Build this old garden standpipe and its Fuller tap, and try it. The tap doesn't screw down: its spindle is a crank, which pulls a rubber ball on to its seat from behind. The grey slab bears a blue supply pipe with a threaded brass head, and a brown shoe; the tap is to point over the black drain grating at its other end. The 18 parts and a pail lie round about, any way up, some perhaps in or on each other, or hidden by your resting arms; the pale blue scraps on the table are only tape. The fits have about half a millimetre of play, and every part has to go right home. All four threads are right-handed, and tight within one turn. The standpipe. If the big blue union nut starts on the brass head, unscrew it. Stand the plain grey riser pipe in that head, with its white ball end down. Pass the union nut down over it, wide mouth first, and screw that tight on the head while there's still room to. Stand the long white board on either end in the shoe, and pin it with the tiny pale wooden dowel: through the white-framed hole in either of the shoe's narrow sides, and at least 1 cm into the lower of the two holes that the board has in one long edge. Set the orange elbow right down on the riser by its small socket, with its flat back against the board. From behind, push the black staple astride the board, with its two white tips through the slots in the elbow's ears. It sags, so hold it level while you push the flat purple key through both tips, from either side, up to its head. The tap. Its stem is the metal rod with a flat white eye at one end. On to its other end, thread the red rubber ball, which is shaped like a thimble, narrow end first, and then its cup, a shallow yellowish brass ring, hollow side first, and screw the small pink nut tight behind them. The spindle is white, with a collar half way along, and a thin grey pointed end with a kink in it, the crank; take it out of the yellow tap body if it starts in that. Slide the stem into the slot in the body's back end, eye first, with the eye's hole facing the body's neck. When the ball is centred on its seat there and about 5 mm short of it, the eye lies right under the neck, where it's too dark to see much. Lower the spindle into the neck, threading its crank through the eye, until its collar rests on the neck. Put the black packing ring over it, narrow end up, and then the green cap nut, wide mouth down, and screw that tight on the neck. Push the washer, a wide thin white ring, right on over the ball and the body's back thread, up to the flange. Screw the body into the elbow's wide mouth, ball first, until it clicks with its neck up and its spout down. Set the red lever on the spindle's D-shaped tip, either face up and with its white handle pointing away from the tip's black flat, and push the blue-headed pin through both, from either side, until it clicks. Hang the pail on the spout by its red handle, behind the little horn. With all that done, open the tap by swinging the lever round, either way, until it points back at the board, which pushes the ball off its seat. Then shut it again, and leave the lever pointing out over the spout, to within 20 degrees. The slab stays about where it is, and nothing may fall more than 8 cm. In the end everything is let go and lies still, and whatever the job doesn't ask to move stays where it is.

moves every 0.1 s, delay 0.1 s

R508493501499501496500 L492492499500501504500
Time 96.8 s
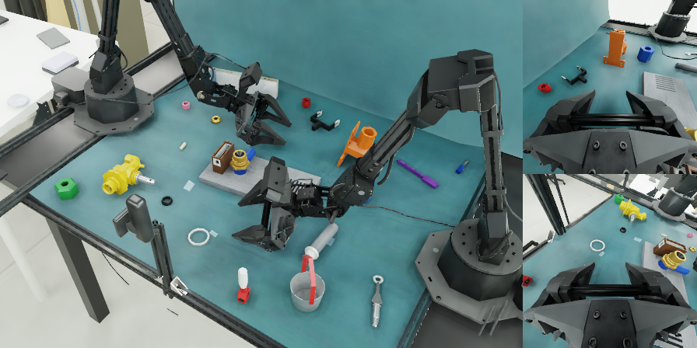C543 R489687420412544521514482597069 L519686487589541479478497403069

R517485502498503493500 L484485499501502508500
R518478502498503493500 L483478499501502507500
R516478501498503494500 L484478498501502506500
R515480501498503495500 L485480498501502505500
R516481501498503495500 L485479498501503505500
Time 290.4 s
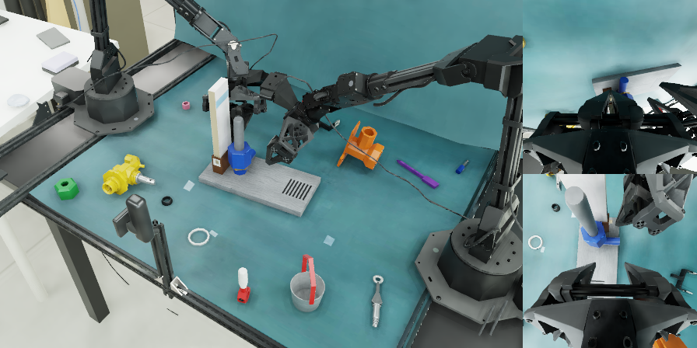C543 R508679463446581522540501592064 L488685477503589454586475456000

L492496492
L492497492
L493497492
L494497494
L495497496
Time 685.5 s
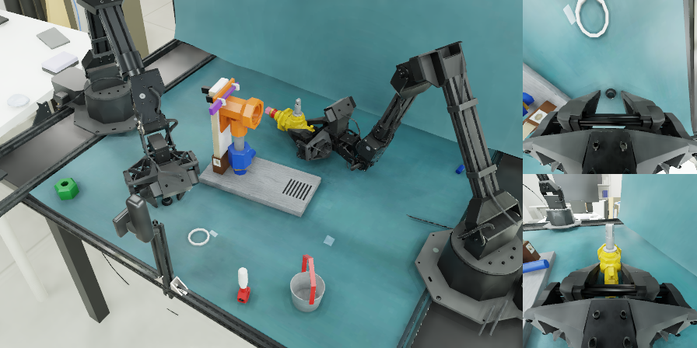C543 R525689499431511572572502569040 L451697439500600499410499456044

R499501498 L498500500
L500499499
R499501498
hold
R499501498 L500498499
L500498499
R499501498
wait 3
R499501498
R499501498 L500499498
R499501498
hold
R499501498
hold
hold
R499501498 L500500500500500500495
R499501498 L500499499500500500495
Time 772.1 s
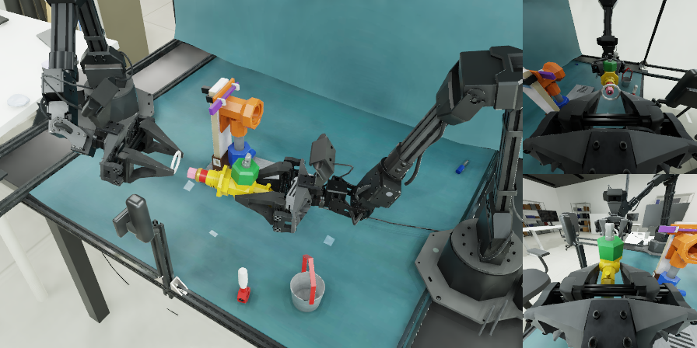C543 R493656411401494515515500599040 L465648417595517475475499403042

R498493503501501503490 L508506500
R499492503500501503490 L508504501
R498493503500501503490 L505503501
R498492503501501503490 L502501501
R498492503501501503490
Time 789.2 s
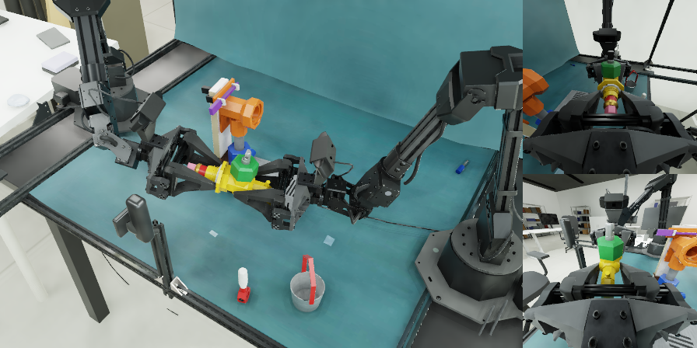C543 R493654412402491516516501599040 L484653413595520475475500403042

hold
L502500500
L502501499
L502501499
L502501500
L502501501
L502501501
L502501501
L502501501
L502501501
L502501501
L502501501
L502501501
L502500501
L502500502
L502500502
L502500502500499501490
L502500502
L501500502
L501499502
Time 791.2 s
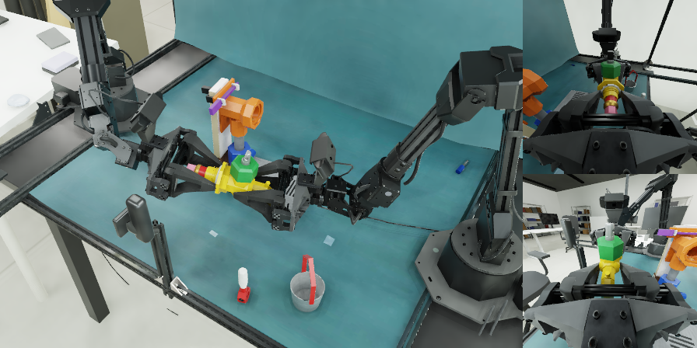C543 R492654411402491515516501599040 L484653413595520475475500403042

L501499502500499500514
L500499502
L499499502500500500512
R499499497 L499499502
R499500496 L499500502
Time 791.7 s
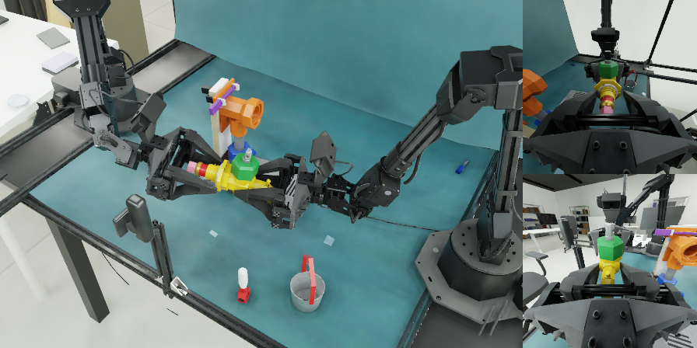C543 R493654413402491517517501599040 L484653413595521475475500403056

R499500497 L499499502
R499500496 L499499502
R499500496 L499499502
R499500496 L499500502
R499500496 L499500502
R499499496 L499500502
R499500496 L499500502
R499500496 L499500502
R499499496
R499500496
R499500496
R499499496
R499500496
R499500496 L499498500
R499500496 L499497499
R499500496 L499497499
R499500496 L499498499499500500512
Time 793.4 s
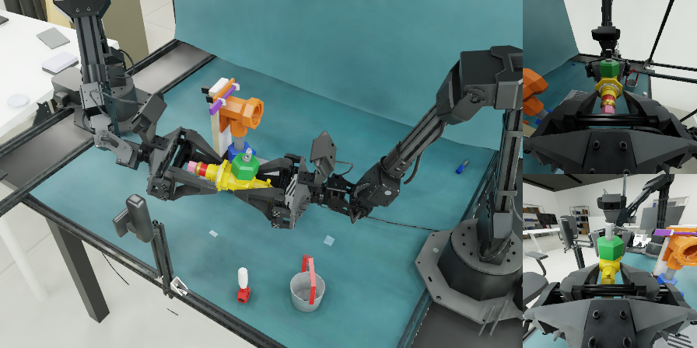C543 R493654413402491517517501599040 L484654414595521476475501403056

R499500497 L499498499499500500512
R499500497 L499497499499500500507
L499498499
L499498499
L499497499
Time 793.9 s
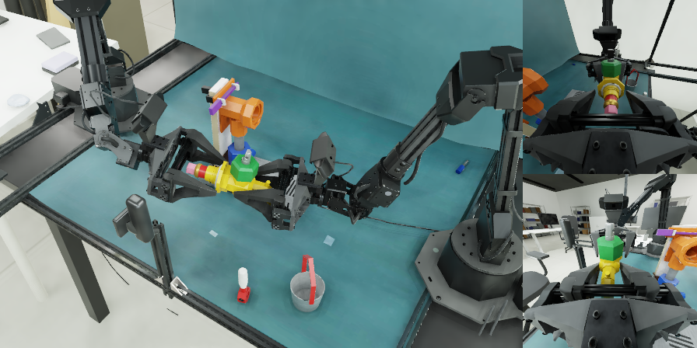C543 R493654412402491516516501599040 L484654414595521476475501403068

L490495501
L482494503
L476492504
L472492501
L467490504
L462488507
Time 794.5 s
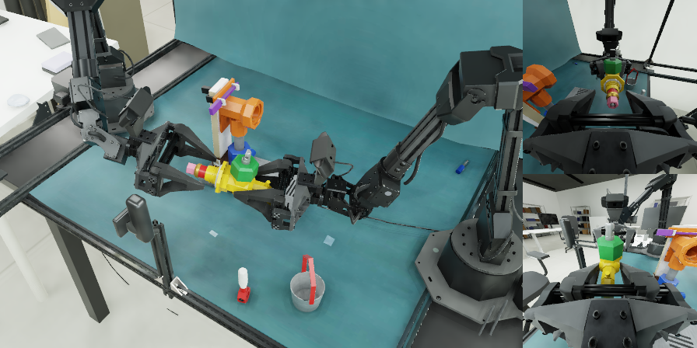C543 R493654412402491516516501599040 L476651417595521477476500403068

L468486507
L477485506
L491480509
L500473512501499501500
R506500504507501497490 L503476510499494507500
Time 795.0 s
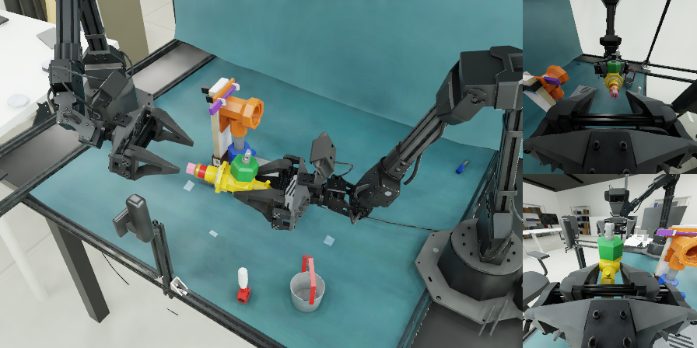C543 R493654412402491516516501599040 L468643421595521477476500403068

R511499508515502494490 L506483509497488512500
R515498511518503493490 L507487506496485513500
R518499514517505493490 L506488504496486513500
R518499513516504493490 L506490504496487513500
R518499512515504493490 L506492504496487513500
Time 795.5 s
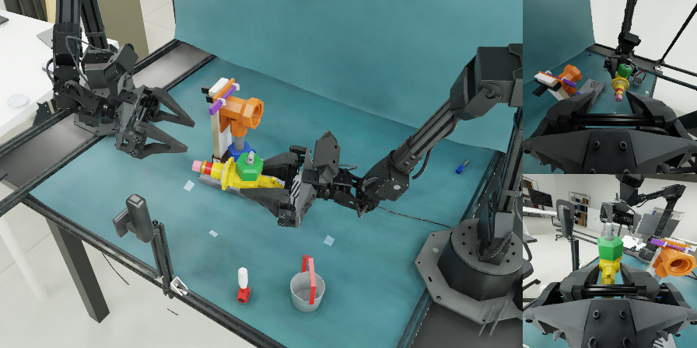C543 R496653414402496517517477596040 L471638426593537493494495400068

R518500512515504493490 L507493504496486513500
R518501511516504492490 L508494504497486513500
R518502512516505492490 L508497503498487514500
R518502512516505492490 L508498503498487514500
R518501512516505492490 L508500503498486514500
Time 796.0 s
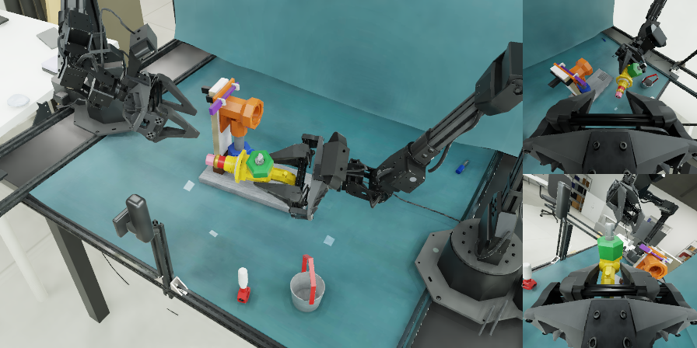C543 R502652418402502522517448584040 L474634430582557512520491402068

R519502512516505492490 L508500504498486514500
R519502513516505492490 L509499504497486514500
R518503512516504492490 L508499503497487514500
R518503512515504492490 L509498503497487513500
R518503512515504492490 L508499503498487513500
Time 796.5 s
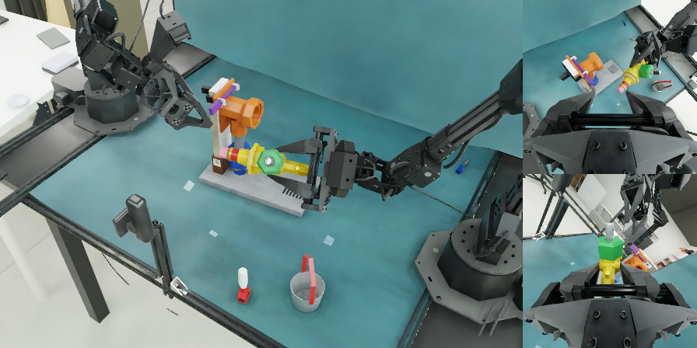C543 R508651422404506528514426566040 L478632435563573525543494410068

R518503512515505493490 L510498504497487513500
R517503512515505493490 L512497506497487513500
R518504512514505493490 L513496507498492509500
R518503512514505492490 L513494507499497504500
R518503512514505492490 L513493506
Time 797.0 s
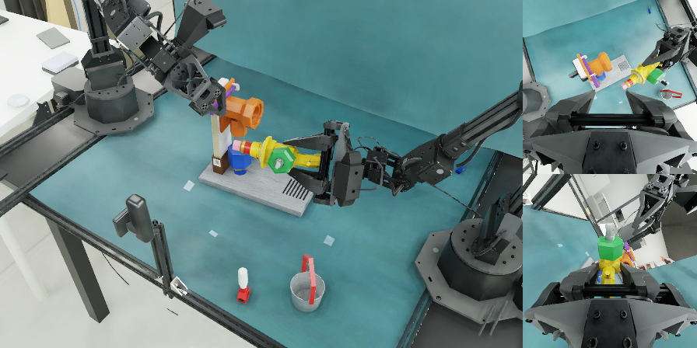C543 R514650426406508534508410543040 L482630440546582532558499419068

R517504511514505492490 L513491506
R518504512515505493490 L515487508
R518504512514505493490 L516484510
R518504512515505493490 L511486506
R518503512515505493490 L506490501
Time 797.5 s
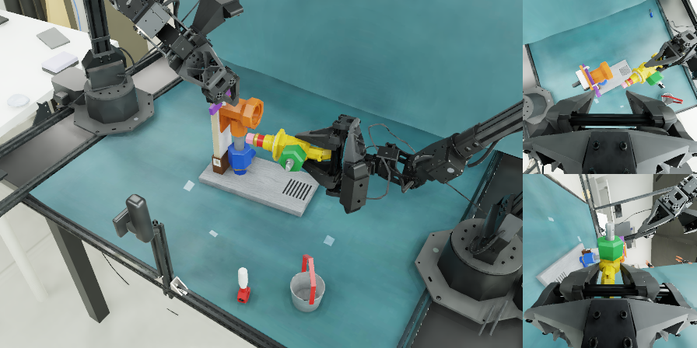C543 R520650430409508541499402518040 L488627444545583533558501419068

R518504512515505493490 L502492498
R518503512515505493490 L501493497
R518503512515505492490 L501494497
R518503511515505492490 L501494497
R517503511515505493490 L501494497
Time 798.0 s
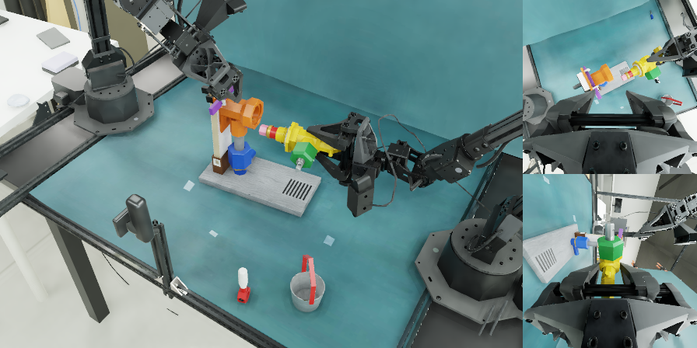C543 R526649435412507547489401494040 L488627444545583534559501419068

R516504511514504493490 L501494497
R512505508508503496490 L501494497
R510505509507503496490 L501494497
R507504509508503495490 L500496497
R507506509507503495490 L500498498
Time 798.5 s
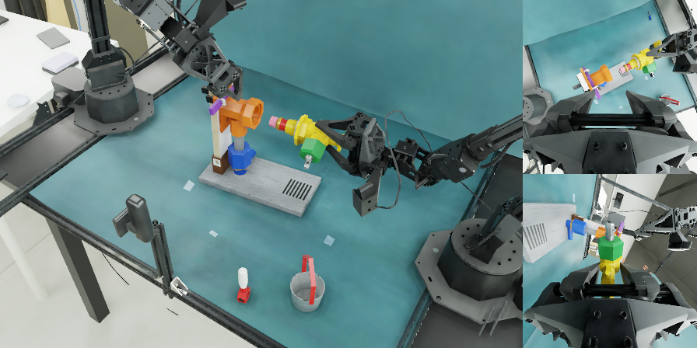C543 R530648438414504551481405475040 L488625444546583532558500419068

R502507508503502497490 L499500498
R498506507 L499500498
R496506506
R494503507
R496502506
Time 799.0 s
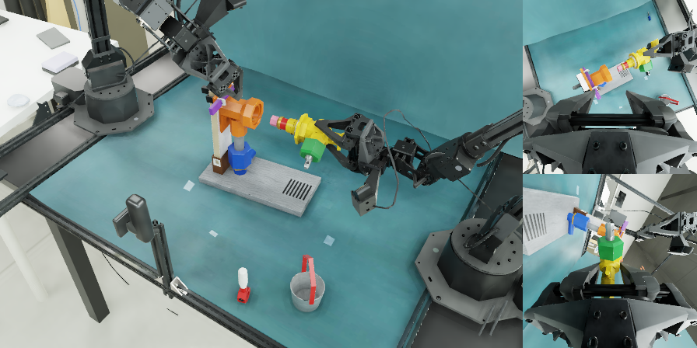C543 R530649441415504553477407470040 L488625444546583532558499419068

R497501504
R498502502
R499503502
R499503502
R499503502
R499503502
R499502502
R499502502
R499502502
R500502502
R500503501
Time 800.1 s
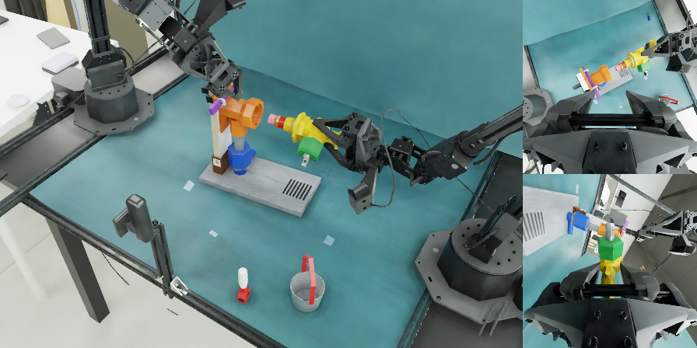C543 R529649441415504553477407470040 L488625444546583532558499418068

R499502502
R499502502
R500503502498501501490
R500503503497501501490
R500502503497501501490
R500503502
R495503505
R490502507
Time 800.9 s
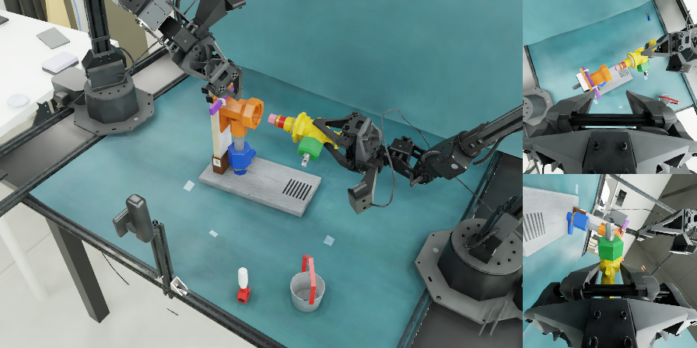C543 R529649442416504553477407471040 L488625444546583532558499418068

R487502508
R485503508
R486503508
R488503507
R490503506
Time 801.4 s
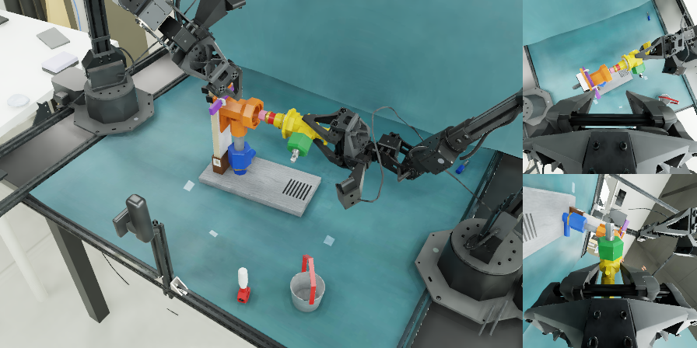C543 R524649445416504553478407472040 L488625444546583532558499418068

R494503505
R494504505
R493503505
R492503505
R493503505
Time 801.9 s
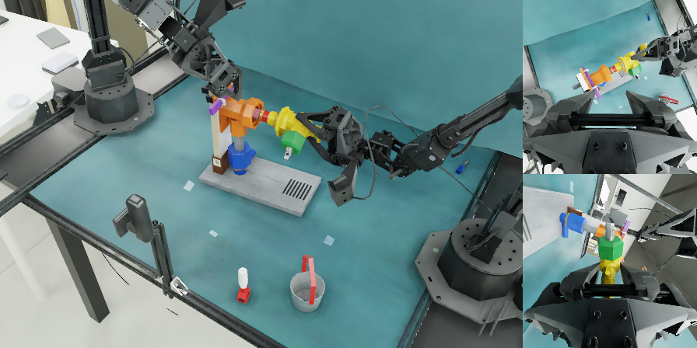C543 R520649446416504554478407472040 L488625444546583532558499418068

R495503504
R497502502
R499502502
R499503501
R499502502
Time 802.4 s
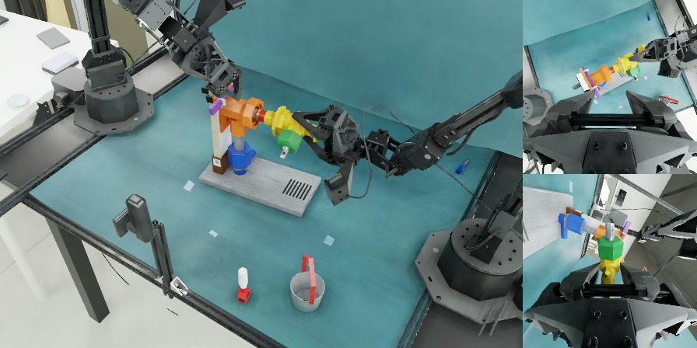C543 R519649447416504553477407472040 L488625444546583532558499418068

R500503502
R500503502
R500503502
R500503502
R500503502
R500503502
R500503502
R500503502
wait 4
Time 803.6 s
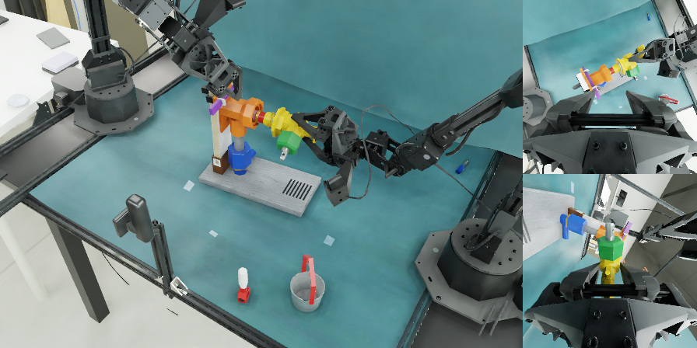C543 R519650447416505554477407472040 L488625444546583532558499418068

hold
R500498500501500500490
R499497499
R500497499
R500497500
R497497501
R494497502
R493499502
R492501502
